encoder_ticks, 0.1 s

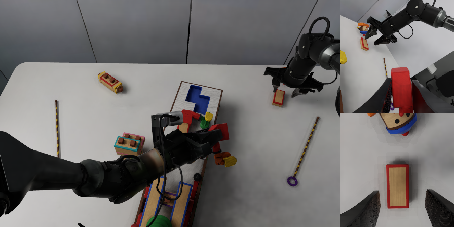R joints -4 131 -103 -5 55 22, 500 -360 55, 20 -9 -97, -40 -92 0, 51. L joints -57 103 -36 0 -56 -55, 251 -84 189, 53 -84 -12, -44 -40 80, 21. Camera -35 5 665, 58 1 -81, 1 -100 0
2002,3539,871,1988,2674,2298,51,1394,3224,1634,2050,1407,1427,21

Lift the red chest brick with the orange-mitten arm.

2007,3538,870,1981,2657,2296,50,1394,3224,1634,2050,1407,1427,7
